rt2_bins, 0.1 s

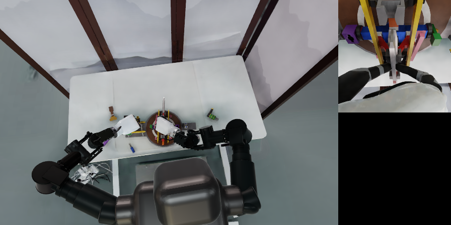R 415 41 108, 52 -7 -85, 13 99 0, 5, tips -28 137 180, -33 160 188, -34 130 137, -57 133 135, -75 133 133. L 373 183 174, -1 -15 -99, 29 -95 14, 21, tips 47 131 181, 53 167 189, 48 129 136, 70 130 131, 89 132 128. Camera 40 19 1244, 36 -2 -93, -8 -100 -2

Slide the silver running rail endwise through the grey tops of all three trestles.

0 126 128 127 128 129 128 255 128 128 128 128 128 128 128 128 128 128 128 128 128 128 128 128 128 128 128 128 128 191 128 128 128 128 128 128 128 128 128 128 128 128 128 128 128
